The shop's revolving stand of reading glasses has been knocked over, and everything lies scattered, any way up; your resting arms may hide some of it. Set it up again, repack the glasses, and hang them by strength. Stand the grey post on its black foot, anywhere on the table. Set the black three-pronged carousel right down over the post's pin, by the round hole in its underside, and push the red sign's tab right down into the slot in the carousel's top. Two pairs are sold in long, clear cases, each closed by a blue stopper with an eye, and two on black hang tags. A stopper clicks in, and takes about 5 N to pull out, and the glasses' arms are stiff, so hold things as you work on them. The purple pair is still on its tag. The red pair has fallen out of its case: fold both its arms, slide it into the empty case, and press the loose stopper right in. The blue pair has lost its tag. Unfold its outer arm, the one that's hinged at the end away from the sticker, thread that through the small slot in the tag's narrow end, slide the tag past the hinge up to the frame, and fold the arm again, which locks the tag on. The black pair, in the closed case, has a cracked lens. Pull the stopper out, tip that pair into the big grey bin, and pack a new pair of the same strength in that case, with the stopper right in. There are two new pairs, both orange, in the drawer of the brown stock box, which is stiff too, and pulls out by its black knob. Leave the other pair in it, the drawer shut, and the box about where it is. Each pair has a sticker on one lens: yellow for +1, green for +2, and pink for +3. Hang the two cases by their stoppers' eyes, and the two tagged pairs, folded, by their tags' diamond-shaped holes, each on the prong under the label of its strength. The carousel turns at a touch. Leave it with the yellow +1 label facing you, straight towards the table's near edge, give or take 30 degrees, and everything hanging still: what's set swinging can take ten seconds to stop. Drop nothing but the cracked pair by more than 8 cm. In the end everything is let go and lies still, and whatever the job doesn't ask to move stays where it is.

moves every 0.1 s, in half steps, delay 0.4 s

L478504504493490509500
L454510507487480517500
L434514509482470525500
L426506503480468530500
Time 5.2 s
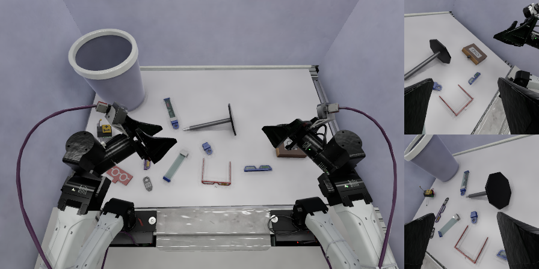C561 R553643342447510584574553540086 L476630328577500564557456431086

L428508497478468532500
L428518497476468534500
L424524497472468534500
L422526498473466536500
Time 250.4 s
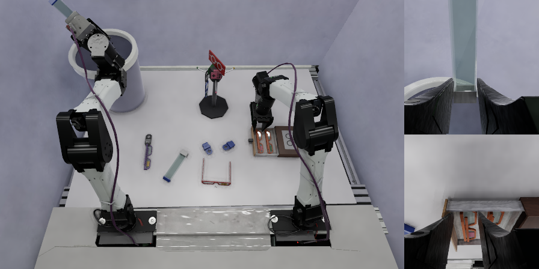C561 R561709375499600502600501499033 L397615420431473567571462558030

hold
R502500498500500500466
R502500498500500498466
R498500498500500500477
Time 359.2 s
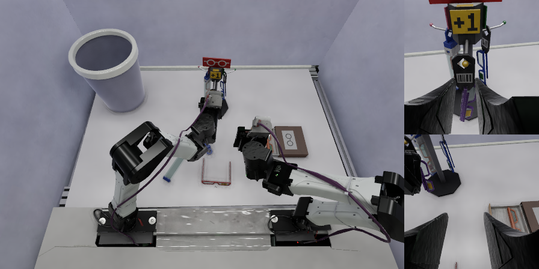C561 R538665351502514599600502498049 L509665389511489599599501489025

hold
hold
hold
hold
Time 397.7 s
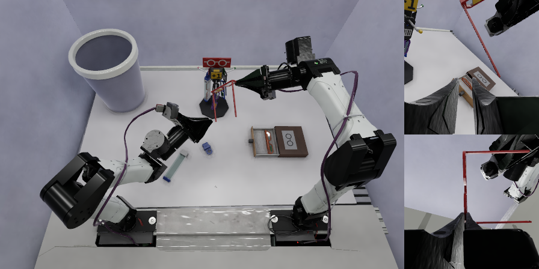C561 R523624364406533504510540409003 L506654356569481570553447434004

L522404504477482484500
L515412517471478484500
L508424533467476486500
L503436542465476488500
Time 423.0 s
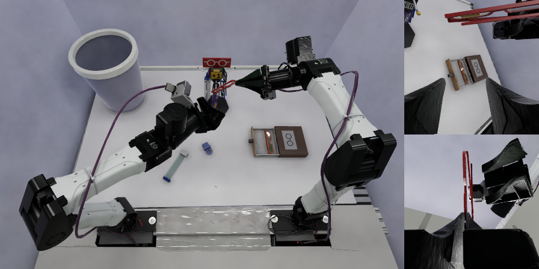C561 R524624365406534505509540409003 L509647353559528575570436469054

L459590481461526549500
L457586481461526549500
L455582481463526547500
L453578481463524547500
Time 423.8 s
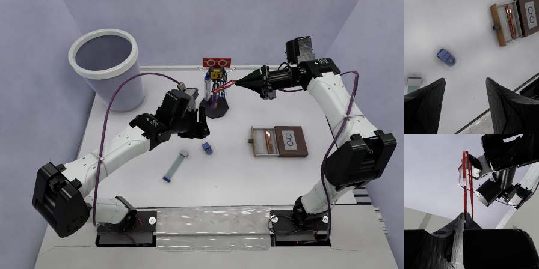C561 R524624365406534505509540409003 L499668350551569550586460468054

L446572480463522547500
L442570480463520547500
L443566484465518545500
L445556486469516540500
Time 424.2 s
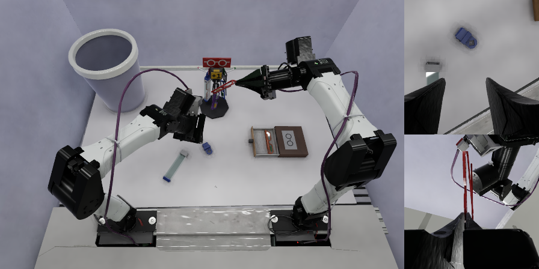C561 R524624365406534505509540409003 L493681348539586534589474464054

L449544488475512536500
L461524491480508528500
L465516492484506523500
L470514494483504521500
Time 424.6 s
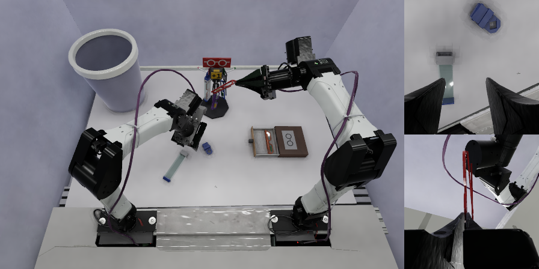C561 R524624365406534505509540409003 L488692346523596516589486457054

L469516492483502519500
L471518490483502519500
L471516490483502519500
L473512492485502519500
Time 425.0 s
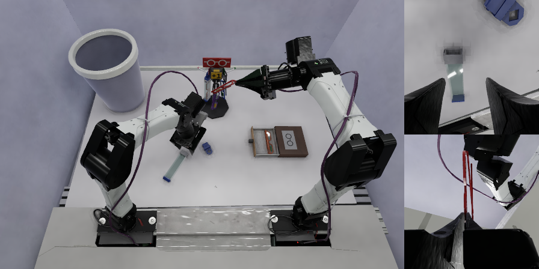C561 R524624365406534505509540409003 L484698345512599509587493452054

L473512494485502517500
L475508492485500515500
L479504491487498513500
L481498493489498511500
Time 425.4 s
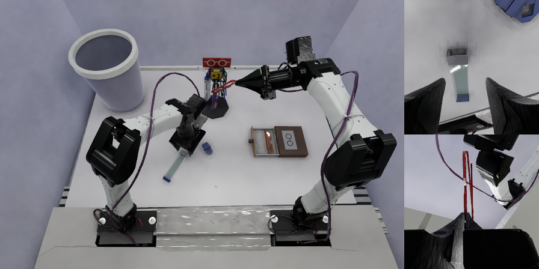C561 R524624365406534505509540409003 L482701345507600505586496450054

L483496493489498509500
L483496493489498509500
L485496493489496509500
L485498493491496509500
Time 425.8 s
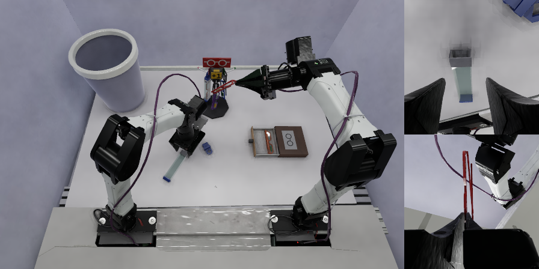C561 R524624365406534505509540409003 L481703345503600503586499448054

L485498489492496507500
L487498489494496504500
L494498494
hold
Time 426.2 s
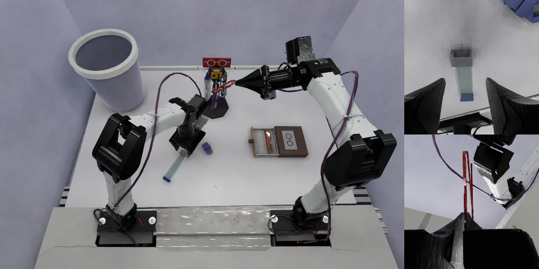C561 R524624365406534505509540409003 L481703345502600501586499448054

hold
L504500502
L504500502
L504500502
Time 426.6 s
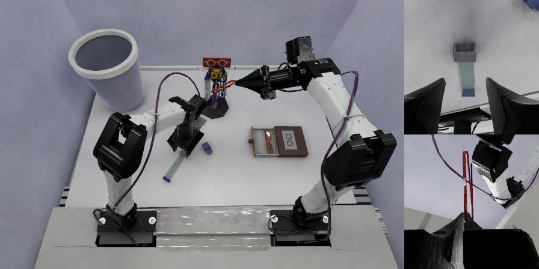C561 R524624365406534505509540409003 L479702344499600498586500449054

L504500504
hold
L502500504
hold
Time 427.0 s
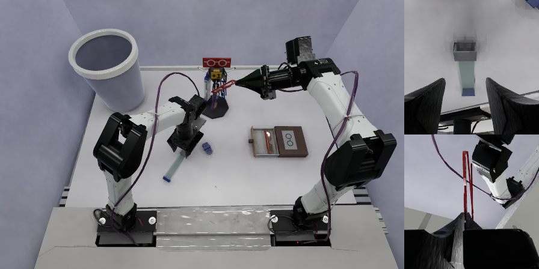C561 R524624365406534505509540409003 L479702344499600498586500450054

hold
L502516502
L500528500504502498500
L498534500
L495540492
L491540489
L491538489
L491534489
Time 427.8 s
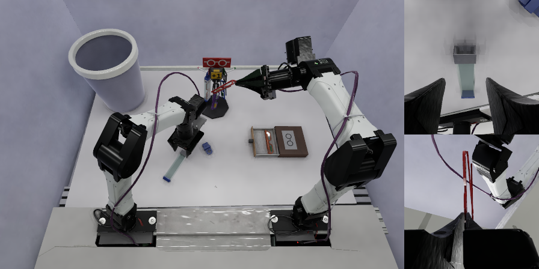C561 R524624365406534505509540409003 L479703345500600500586500450054

L491534487
L491534487
L489538485
L489534485496500504500
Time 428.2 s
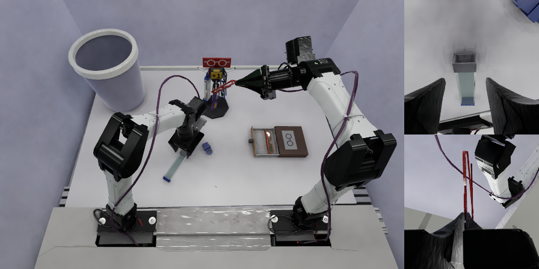C561 R524624365406534505509540409003 L480707345501600501586499450054

L489530485496500504500
L489522487
L489520487
L489518485496502504500
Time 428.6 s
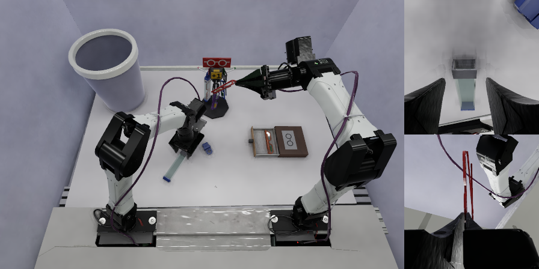C561 R524624365406534505509540409003 L480709345502600502586499450054

L489518483494502504500
L489516485494502504500
L493510490
L498504496
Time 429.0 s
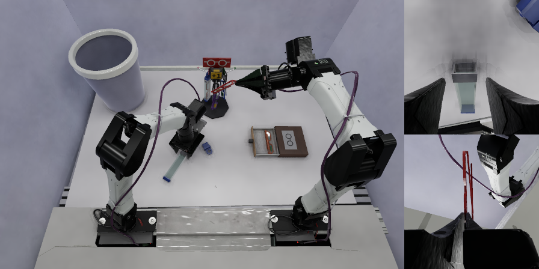C561 R524624365406534505509540409003 L480710346502600502587500450054

hold
hold
L500498500502500500460
L500498500502500500460
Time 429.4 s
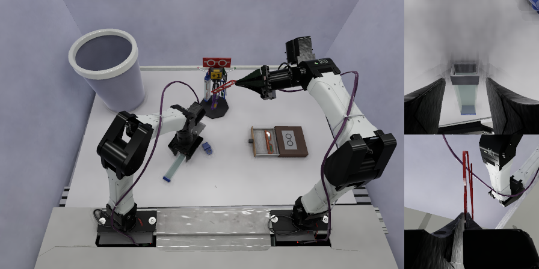C561 R524624365406534505509540409003 L478712343500600500587500450054

L500498500500500500460
L500498500500500500471
L500498502500500500471
L500498500500500500471
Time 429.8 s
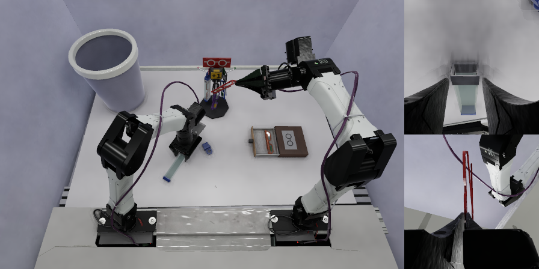C561 R524624365406534505509540409003 L478712343500600500587500450037

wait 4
R522520494492506501498 L502474500
R545540491484512499498 L504452502
R555548488480514499498 L504440502
R567554487478518500498 L517430509516500497490
R567558483476516500498 L527428512530500494490
R559556480476514500498 L531430510536502493490
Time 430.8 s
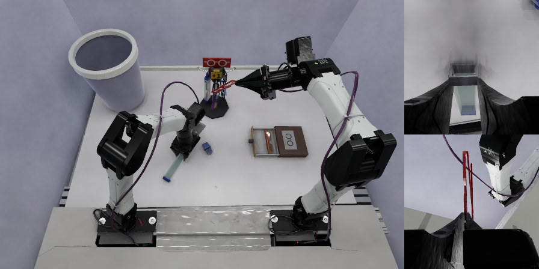C561 R524625364406534505509539408003 L478712343499600499587500450030

R563558479474514500498 L539434509541502491490
R565560477472516500498 L539446511543500491490
R560558476474514500498 L533458514540498493490
R562560473472516500498 L537454519543496491490
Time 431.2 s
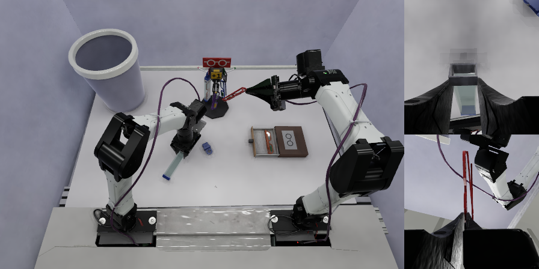C561 R534632363407536511501530405003 L479706344499600504586503449030

R564560471472516500498 L544448525549496490490
R558558472472514502498 L540450525547496489490
R538542477478508502498 L548442527553498488490
R517526481484502501498 L550436530557498486490
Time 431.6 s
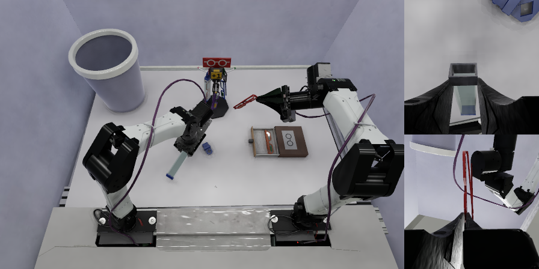C561 R543640361409538515493520402003 L484700344501598520585510448030

R503518486488500501498 L556430532563496485490
R503516490488500503498 L561424534567498483490
R503516492488502503498 L561420538571496483490
R503516492488502503498 L559418540571496481490
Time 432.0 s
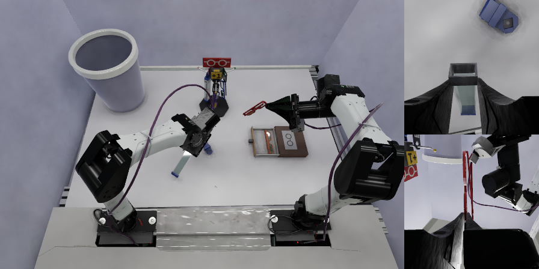C561 R551646359410540518486513402003 L490694345503591541584520449030

R504516494488502503498 L559414540573494481490
R504510496492502503498 L559410540573494479490
R502504500 L559404538575496479490
L559400536575496479490
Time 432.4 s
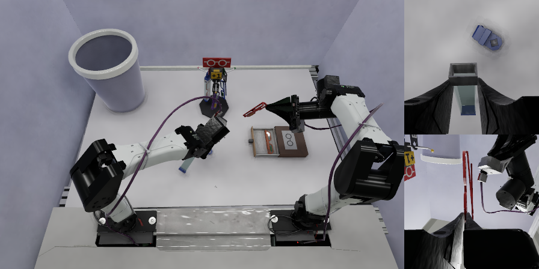C561 R551646358410540517487512402003 L497689346507579560582529452030

L559396536575496479490
L561394536575496477490
L561404536575496477490
L559420534573496479490
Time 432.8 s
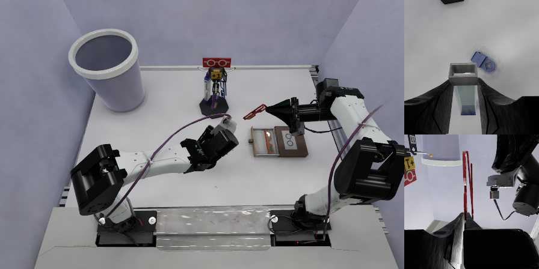C561 R552648357410540516486508401003 L506682349512556582583540460030

L569448539561496482490
L579458540551496482490
L579458540543496479490
L577452537536498477490
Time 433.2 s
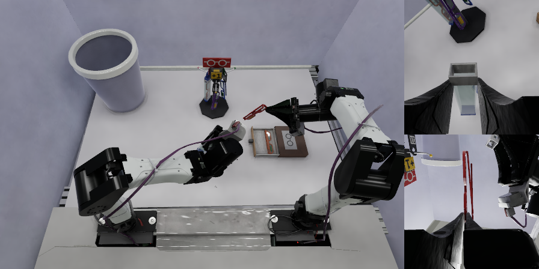C561 R552648357410540516486508401003 L514673352517527595584546472030

L570444531532500472490
L562444526528500472490
L552454520522500476490
L543460517519500479490
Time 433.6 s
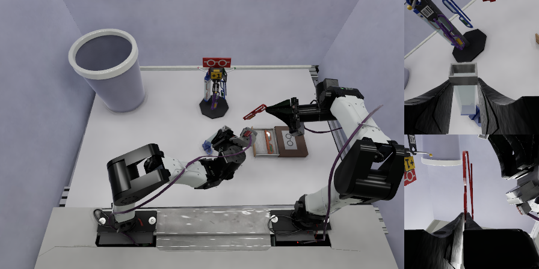C561 R551648357410539516486508401003 L523678358516511598583553480030

L537464515515500481490
L533466514515500483490
L533468512513500483490
L531472512513502483490
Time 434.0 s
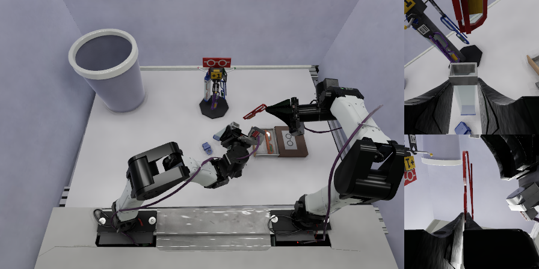C561 R552648358410539517486508401003 L530677361517502599585551484030

L529472512511502485490
L527470510511502483490
L523466508511502483490
L521466507509502483490
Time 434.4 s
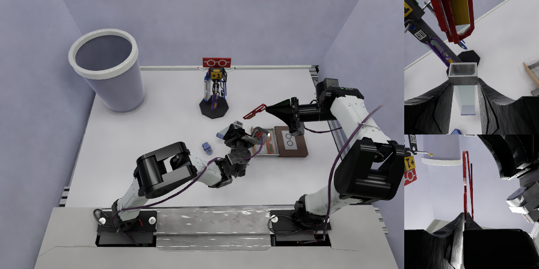C561 R552648358410539517486508401003 L532677363517499599585550486030

L516466505509502485490
L516466505507502485490
L516468505507502485490
L514472505505502488490
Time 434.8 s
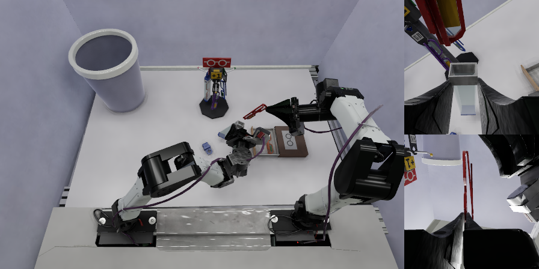C561 R552648358410539516486508401003 L534677363517497599586550487030

L508482503503502492490
L504494500
hold
hold
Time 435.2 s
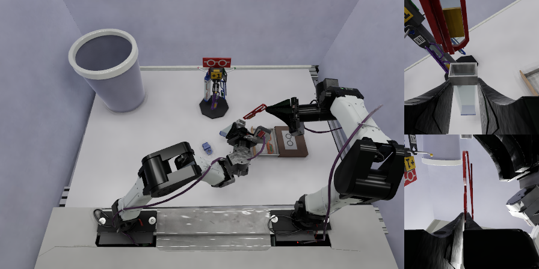C561 R552648358410539516486508401003 L535674364516494598588546488030

hold
hold
hold
hold
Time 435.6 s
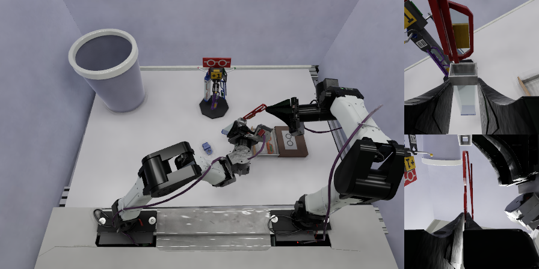C561 R552648358410539516486508401003 L535673364516493598589544488030

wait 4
R500504500
R500508500
R500510502
R500512502
R500512504
R500512504
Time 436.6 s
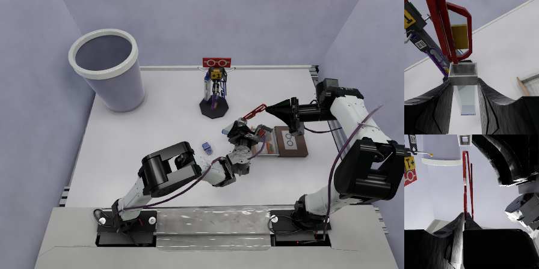C561 R552648357410539516486508401003 L536673364517493598589544488030

R500506504
R500504502
hold
hold
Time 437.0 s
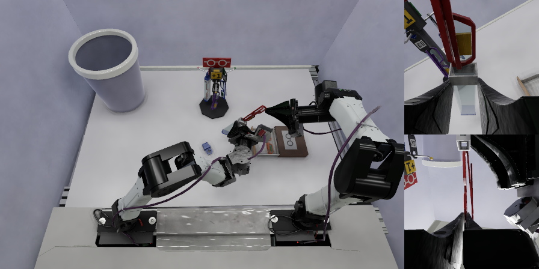C561 R552650357410539516486507401003 L536673364517493598589545488030

hold
hold
hold
hold
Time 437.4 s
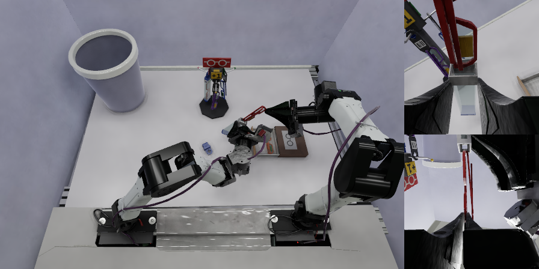C561 R552651358410539516486507401003 L536673364517493598589545488030

R502498498502502500498
R504496496504504502498
R506496494504506502498
R507488491508508503498
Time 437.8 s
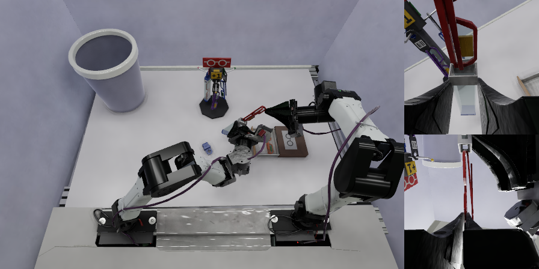C561 R552651358410539516486508401003 L536673364517493598589545488030

R508482495510508501498
R506480498508506501498
R504482500506504502498
R504486502
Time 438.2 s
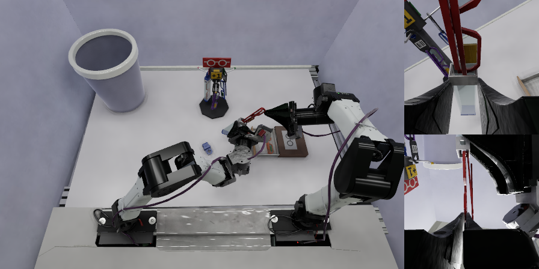C561 R552653357410539517485507401003 L536673364517493598589545488030

R504488500
R504488500
R504490500
R504492500
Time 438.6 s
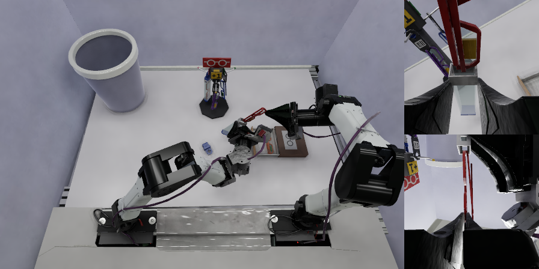C561 R552652357410538520482509402003 L535673364517494598588545488030

R502496500
hold
hold
hold
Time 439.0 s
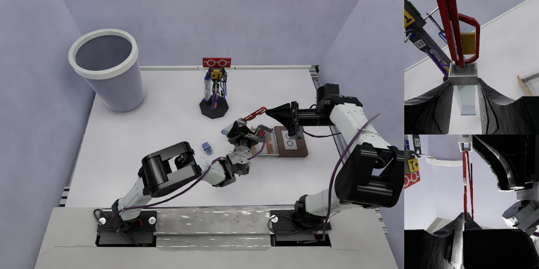C561 R552650357410538521482510402003 L535673364517494598588545488030

R498502498
R496504498
R494508498
R492510499
R492508501
R492504501
R492502501
